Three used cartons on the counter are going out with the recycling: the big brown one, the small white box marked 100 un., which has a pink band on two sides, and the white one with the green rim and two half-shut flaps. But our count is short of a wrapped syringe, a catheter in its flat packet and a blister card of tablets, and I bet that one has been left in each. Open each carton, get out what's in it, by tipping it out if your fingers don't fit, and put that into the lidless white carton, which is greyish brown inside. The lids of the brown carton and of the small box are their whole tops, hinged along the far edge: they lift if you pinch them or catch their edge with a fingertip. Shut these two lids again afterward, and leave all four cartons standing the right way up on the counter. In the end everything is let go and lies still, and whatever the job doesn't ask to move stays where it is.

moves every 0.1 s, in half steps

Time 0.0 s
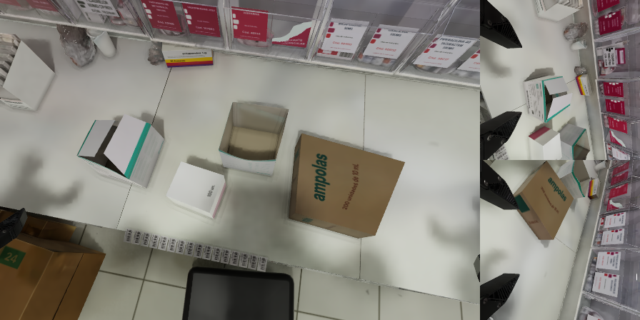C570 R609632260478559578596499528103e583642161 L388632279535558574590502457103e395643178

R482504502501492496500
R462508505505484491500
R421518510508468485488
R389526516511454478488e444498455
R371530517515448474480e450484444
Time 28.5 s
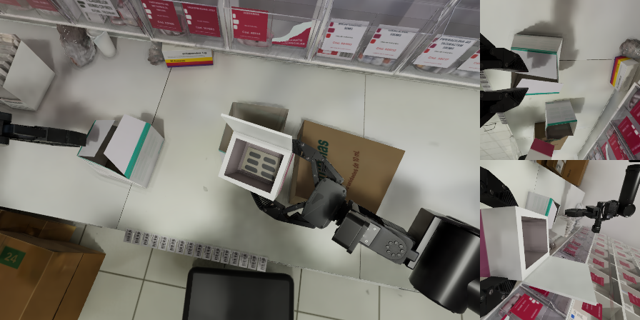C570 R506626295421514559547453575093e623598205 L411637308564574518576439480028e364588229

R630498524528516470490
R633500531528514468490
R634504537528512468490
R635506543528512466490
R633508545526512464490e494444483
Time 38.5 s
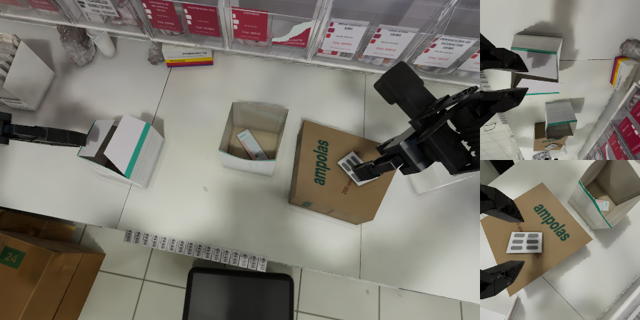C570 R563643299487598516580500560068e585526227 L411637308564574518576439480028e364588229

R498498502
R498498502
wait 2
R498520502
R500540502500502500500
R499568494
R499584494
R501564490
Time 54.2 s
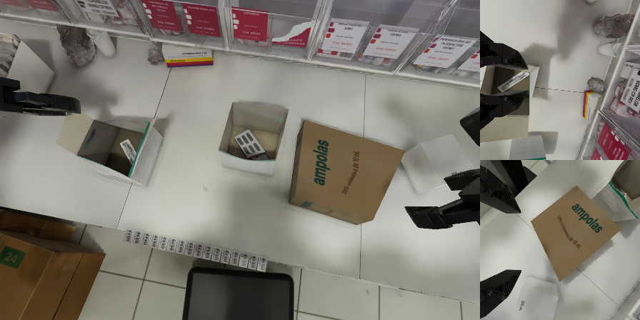C570 R582633277489598518585500553094e612543198 L407631325525588541596472501038e366570228

L578562433472410534500e493524495
L566580419462416533500e518468534
L552594419456426534500
L536582435465448529500e548432576
L523562457477468523500e541462567
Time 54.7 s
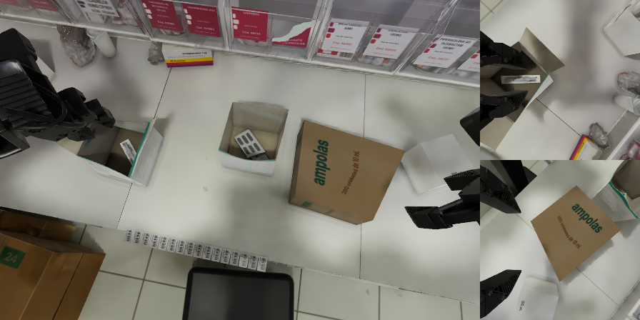C570 R582633277489598518585500553094e612543198 L418643317487595527584496555039e370564235

L517536478487492508500
L505512493
hold
hold
hold
L504518498496500499500
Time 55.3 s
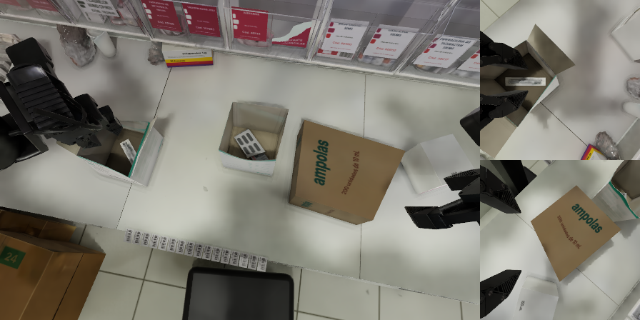C570 R582633277489598518585500553094e612543198 L419646315485596523583500556039e372563239

L504534498494500497500
L506568497487500492500
L507596495480500488500e505546536
L501608496485500494500e503560536
L501614494489498495500
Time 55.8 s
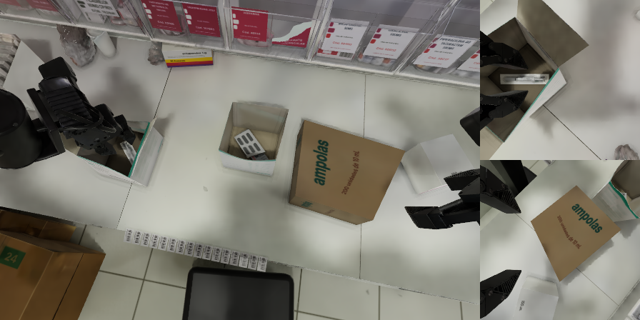C570 R582633277489598518585500553094e612543198 L421665316491599514583499556039e374570246

L501594492494498497500
L498570496e504538518
L498544496e497536508
L499528494
L498512496498498500461
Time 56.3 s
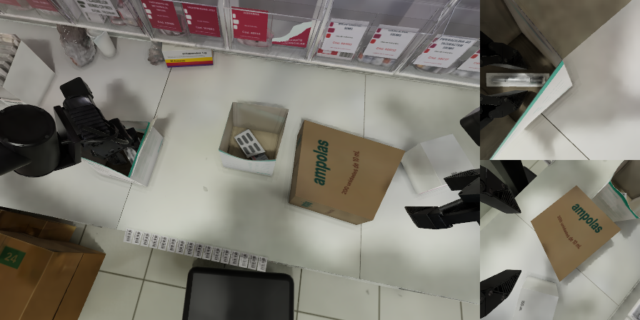C570 R582633277489598518585500553094e612543198 L421678315492599512583500556034e375576249

L498502500500500500460
L500498502500500500472e493516495
L500498502500500500491e493518495
L500504498500498498490
L499502496500500500490
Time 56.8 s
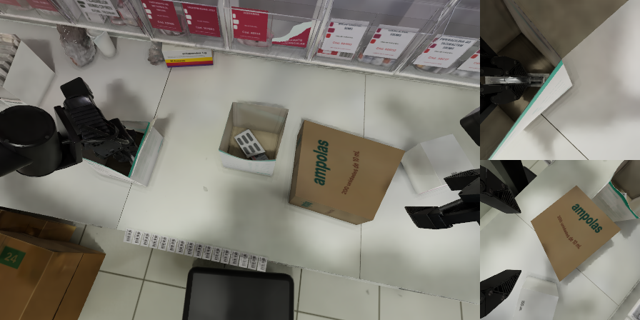C570 R582633277489598518585500553094e612543198 L421678316492599512583500556010e375578249

L500488498
L500478498
L500450498
L501428494e480510470
L502412498e480510466
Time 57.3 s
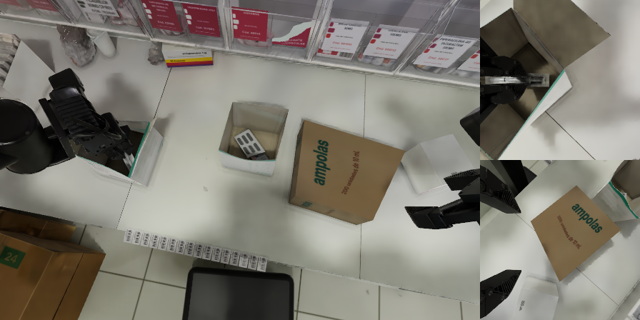C570 R582633277489598518585500553094e612543198 L420667314491599511583502556010e372578245

L501414496
L499414496
L500412500
L500434502
L499454504
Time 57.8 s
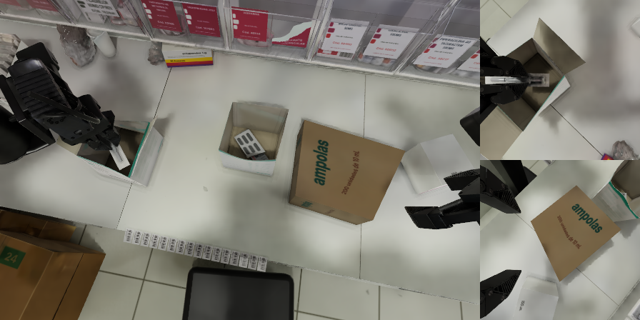C570 R582633277489598518585500553094e612543198 L420649312492599511583501556010e370576241

L498478502
L498490502
hold
hold
L502480504502506500490
L507464505504514499490
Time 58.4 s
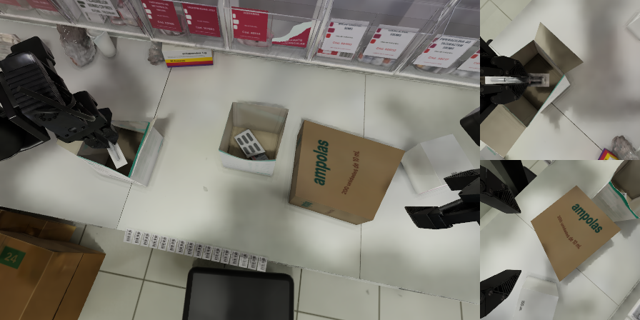C570 R582633277489598518585500553094e612543198 L421646312492599512585500553010e370576241

L516428514508528499490
L525400519510540499490
L550402528514548498490
L574430523512552496490
L597462516508558497490
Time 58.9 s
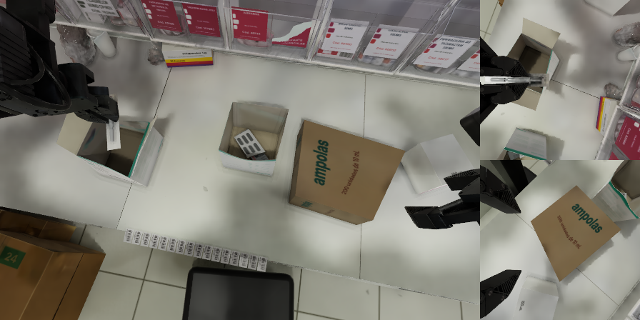C570 R582633277489598518585500553094e612543198 L433624317501597524599496514010e374576247

L609474514508560497490
L619478515510560497490
L621476519512560496490
L623482516512560498490
L623486516512558498490e578470560
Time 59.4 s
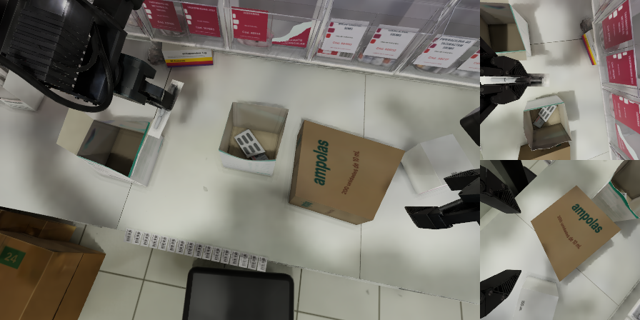C570 R582633277489598518585500553094e612543198 L463619320519594528591494459010e389573263

L625498512512554496490e582480556
L619504513512550498490
L620524507508546499490
L624542504506540497490
L619556499506536497490
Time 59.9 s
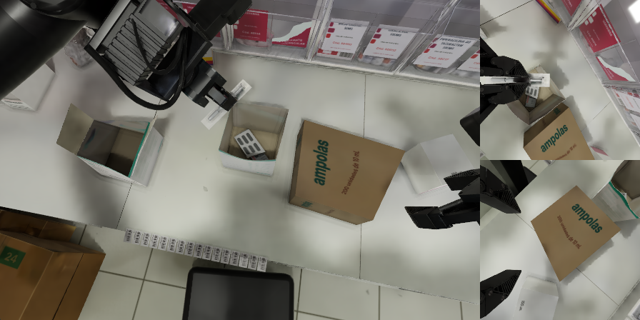C570 R582633277489598518585500553094e612543198 L493624324531591527566500425010e409575276

L616564495504534498490
L584580491499522496490e551548520
L553592489498512496490e517546506
L514602496
L505608493
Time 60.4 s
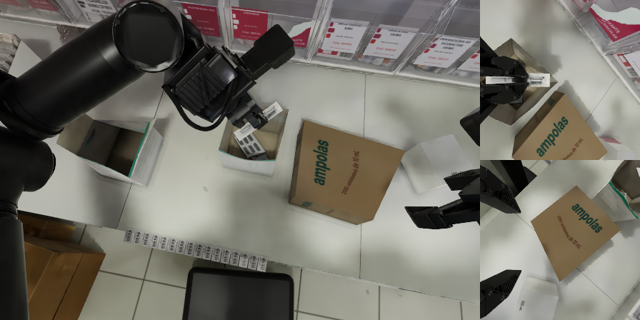C570 R582633277489598518585500553094e612543198 L507645324535590525555502416010e419588280

L501612492
L499610494e485554492
L499592494e487540492
L493576495
L498548496
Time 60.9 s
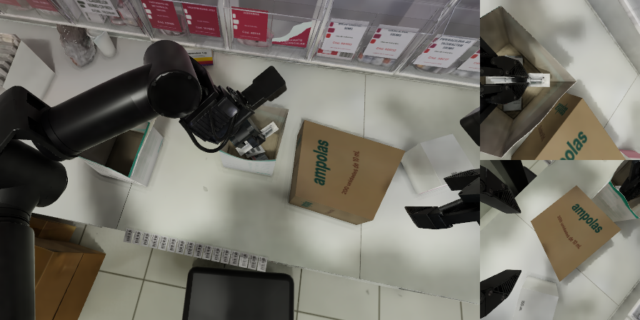C570 R582633277489598518585500553094e612543198 L508667324535590524554501416010e417599278

L498532496
L498514500500500498521
L498506500500500500521
L498502502500498500517
L498502502500498500506
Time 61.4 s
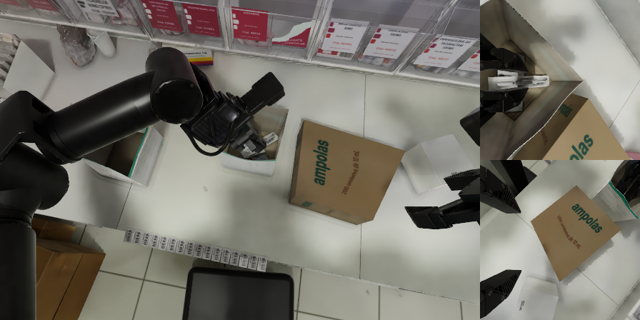C570 R582633277489598518585500553094e612543198 L507670323535591523554500416028e417601278

hold
hold
hold
hold
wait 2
L500482500
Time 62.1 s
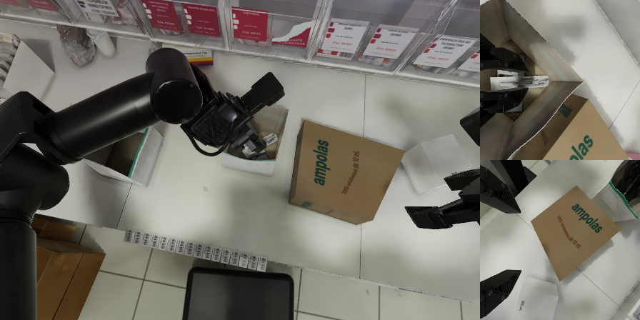C570 R582633277489598518585500553094e612543198 L507670323535591523555500416029e417600278

L500464500
L501422504
L501390504
L505366509
L503362510
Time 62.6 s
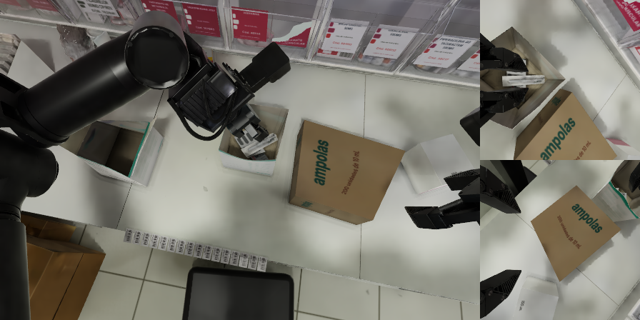C570 R582633277489598518585500553094e612543198 L507648322535591522555499416029e417589279

L486376500504500499506
L466392490504500499506e470414486
L424430473504500501518e425436469
L392454461504500501516
L377470451502498502525
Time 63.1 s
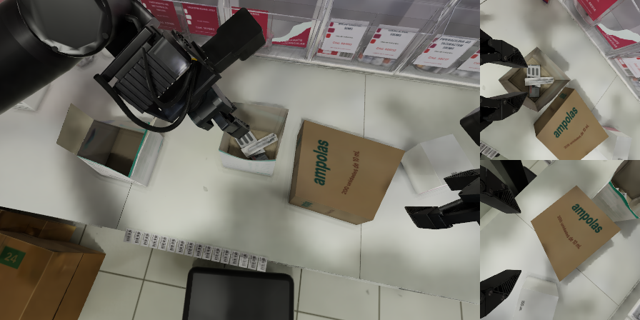C570 R582633277489598518585500553094e612543198 L492628314536591522554499416048e404575273

L379470449502498500518
L387470450502498500524
L391472450500498500516e409484423
L419478464502500500515e436484438
L443482481504498501508
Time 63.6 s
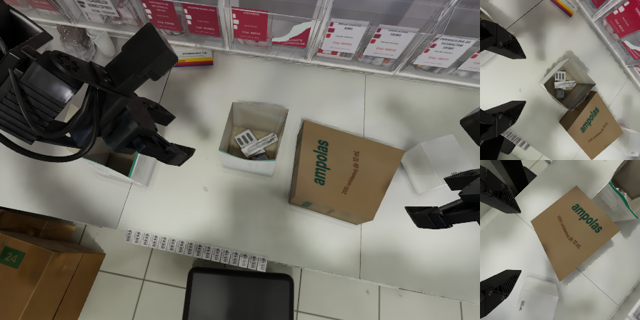C570 R582633277489598518585500553094e612543198 L467622303536590523554500416076e383573258

L474492489500500500505
L491498495
hold
hold
hold
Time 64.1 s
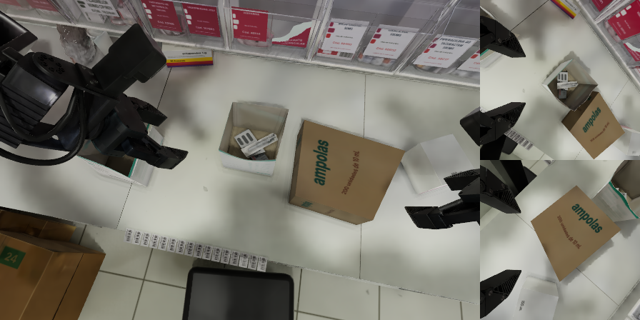C570 R582633277489598518585500553094e612543198 L465622302536590523554500416079e381573256

hold
hold
hold
hold
hold
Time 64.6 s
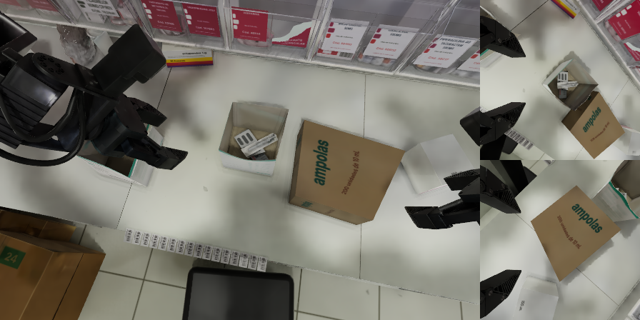C570 R582633277489598518585500553094e612543198 L465622302536590523554500416079e381573256

hold
hold
hold
hold
hold
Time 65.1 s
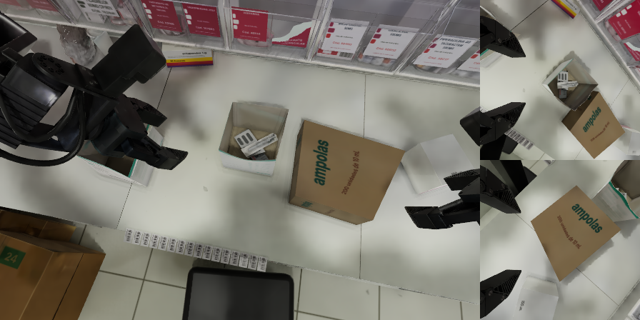C570 R582633277489598518585500553094e612543198 L465622302536590523554500416079e381573256

done
